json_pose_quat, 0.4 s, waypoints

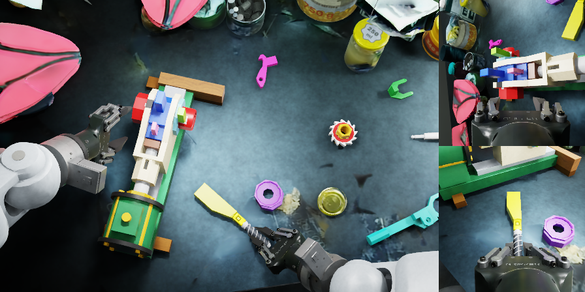R 291 -88 12, 58 41 -70, 57 -82 -1, 18. L 525 108 162, 45 -51 -73, -66 36 -66, 62. Camera 91 33 1278, 30 -7 -95, -23 -97 0
{"right": {"position": [0.291, -0.088, 0.012], "rotation": [0.120, -0.881, -0.272, -0.368], "gripper": 0.018}, "left": {"position": [0.525, 0.108, 0.162], "rotation": [0.084, -0.440, 0.820, -0.355], "gripper": 0.062}}

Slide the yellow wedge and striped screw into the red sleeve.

{"right": {"position": [0.273, -0.104, 0.034], "gripper": 0.032}, "left": {"position": [0.468, 0.051, 0.203], "rotation": [0.048, -0.378, 0.902, -0.204], "gripper": 0.046}}
